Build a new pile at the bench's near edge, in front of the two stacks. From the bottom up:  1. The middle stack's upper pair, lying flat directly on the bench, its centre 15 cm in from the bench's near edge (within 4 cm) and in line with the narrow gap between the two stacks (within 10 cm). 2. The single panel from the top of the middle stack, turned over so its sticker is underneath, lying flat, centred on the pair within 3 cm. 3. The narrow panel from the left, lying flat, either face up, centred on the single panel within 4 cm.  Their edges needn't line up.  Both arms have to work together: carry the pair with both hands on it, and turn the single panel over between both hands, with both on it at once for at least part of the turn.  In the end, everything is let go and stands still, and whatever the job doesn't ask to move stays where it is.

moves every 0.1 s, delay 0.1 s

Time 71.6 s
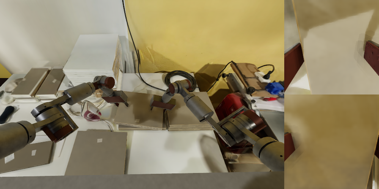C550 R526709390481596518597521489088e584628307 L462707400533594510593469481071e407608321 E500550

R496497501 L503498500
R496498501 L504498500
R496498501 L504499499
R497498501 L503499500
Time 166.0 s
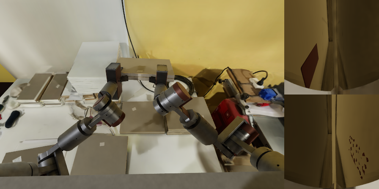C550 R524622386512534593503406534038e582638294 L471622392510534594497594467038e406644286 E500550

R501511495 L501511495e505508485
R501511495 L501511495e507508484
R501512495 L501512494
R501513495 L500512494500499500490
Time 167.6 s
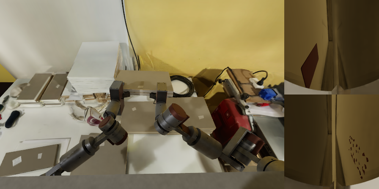C550 R524642379510534593503406534038e590645285 L471642383508533594498594467038e406653268 E500550

R502513495 L501513494e505505483
R501513495e501508485 L501513494
R501511496e500507484 L500511495
R501512496 L500511495500499500490
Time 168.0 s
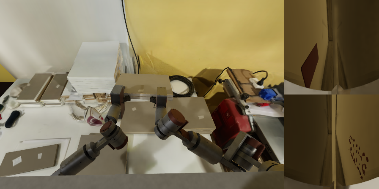C550 R525648377510534593503406534038e591648281 L471648381508533594498594467038e407655262 E500550

R502513496 L500512495
R502513495500499500490 L501512495
R501513495 L501512494
R501513495e499506484 L500513494
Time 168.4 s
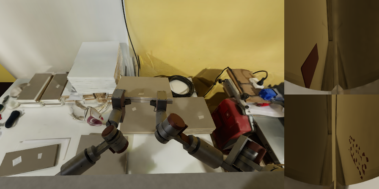C550 R525653375509534594503406534038e592650277 L472653379508533594498594467038e406656259 E500550

R501511496e497506483 L500511495e503502488
R502512495 L501511495e504502488
R501513495 L501512494
R501514495 L500512495500499500490
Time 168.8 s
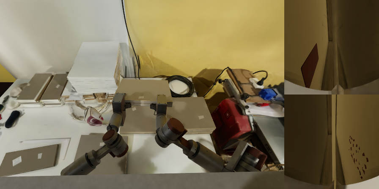C550 R525658373509534594502406534038e592652272 L472658377508533594498594467038e407657255 E500550

R501513495 L500512495
R502513495e500505484 L501512494
R502511496e499505483 L501510495
R502512495 L501511495
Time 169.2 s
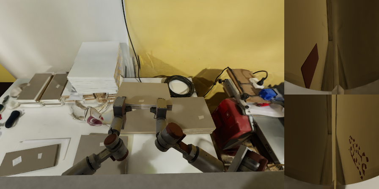C550 R525664371509534594502406534038e593653268 L472664375507533594498594467038e406657252 E500550

R501512495500499500490 L501512495
R501513495 L500512495
R502512496e499503487 L500511495
R501510496e496503485 L500510495e503500491
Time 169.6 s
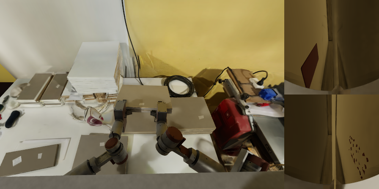C550 R525669369508534594502406534038e593655264 L472669373507533594498594467038e405658250 E500550

R501507497 L500506497e504500493
R501507497 L501506497500499499490
R502507497 L501506497
R502507497 L500507497
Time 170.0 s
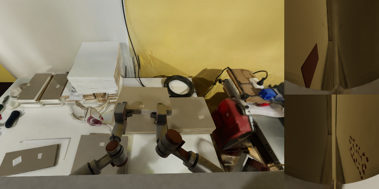C550 R525672368508534594502406534038e593656260 L472672372506533594499594467038e406658247 E500550

R501507498e497502490 L500506497
R501506498e496502488 L500505497
R501506497 L500504497
R502505498 L501504498
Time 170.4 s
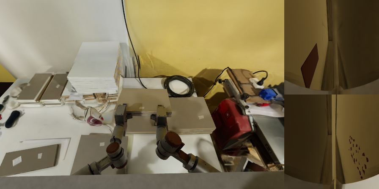C550 R525675367507534594502406534038e592656257 L472675371506533594499594467038e406658246 E500550

R502503499 L501502499
R501503499 L500501499
R501503498 L500502498
R501503498 L500503498
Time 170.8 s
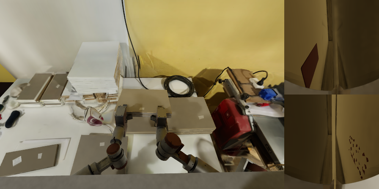C550 R525676366507534594502406534038e592657256 L472676370506533594499594467038e406658246 E500550

R501503499e498501492 L500502498
R502503499e498501491 L500502499
R502503498 L501502499
R501503499 L501501499
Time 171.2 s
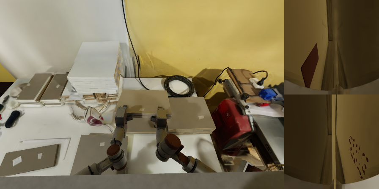C550 R525677366507534594502406534038e591657254 L472678370506533594499594467038e405658245 E500550

R501502499 L500501499
R501502499 L500501499
R501502499 L500501499
R501502499 L500501499
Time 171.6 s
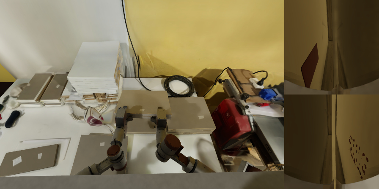C550 R525678366507534594502406534038e591657254 L472679369506533594499594467038e405658245 E500550

R502502499 L500500499
R502502499 L500501499
R501502499 L500501499
R501502499 L501501499
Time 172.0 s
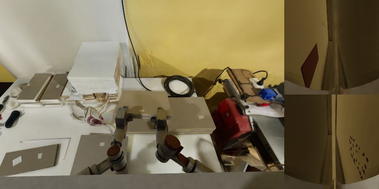C550 R525679365507534594502406534038e591657254 L472679369506533594499594467038e405659245 E500550

R501502499e499500493 L501501499
R501502499e499500493 L500501499
R501501499
hold
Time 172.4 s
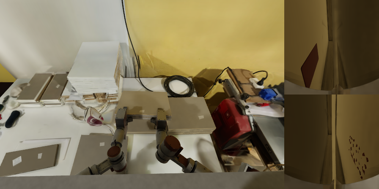C550 R525680365507534594502406534038e591657252 L472680369506533594499594467038e405659244 E500550

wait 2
B495499500
B490498500
B485496500
B482495500
B481494500
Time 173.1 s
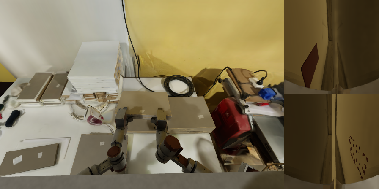C550 R526680364508534594502406534038e591657252 L472680368506533594499594467038e405659244 E500550

B481494500
B481495500
B481495500
B481495500
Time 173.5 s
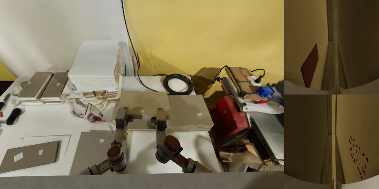C550 R523678365506534594501406534038e590655253 L470678368504533594499594467038e405657242 E500550

B481494500
B481494500
B481494500
B480494500
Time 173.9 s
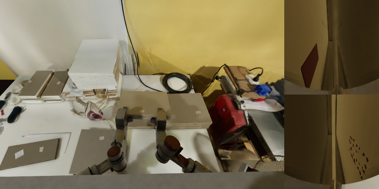C550 R523678365507534594502406534038e589656253 L470679369505533594499594467038e403657244 E500550

B480494500
B480494500
B481495500
B481495500
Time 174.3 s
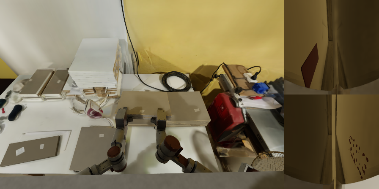C549 R526675368506534594502406534038e593653256 L473676371505533594499594467038e407654246 E500550

B481495500
B481494500
B481494500
B481494500
